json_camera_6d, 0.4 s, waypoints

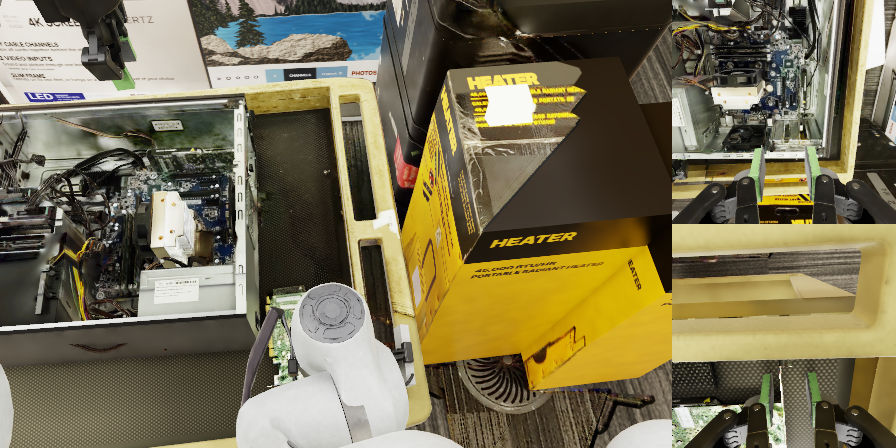R -9 243 921, -1 45 90, 11 89 -44, 33. L -272 -200 767, 0 45 89, -8 -89 45, 39. Camera 957, 0 -43 -90
{"right": {"position": [-0.009, 0.243, 0.921], "rotation": [0.993, -0.099, 0.058, 0.115, 0.890, -0.441], "gripper": 0.033}, "left": {"position": [-0.272, -0.200, 0.767], "rotation": [-0.997, 0.072, -0.036, -0.081, -0.892, 0.445], "gripper": 0.039}}

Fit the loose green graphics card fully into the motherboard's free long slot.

{"right": {"position": [-0.010, 0.239, 0.930], "rotation": [0.991, -0.120, 0.057, 0.133, 0.894, -0.429], "gripper": 0.033}, "left": {"position": [-0.272, -0.200, 0.767], "rotation": [-0.997, 0.068, -0.037, -0.077, -0.893, 0.444], "gripper": 0.039}}
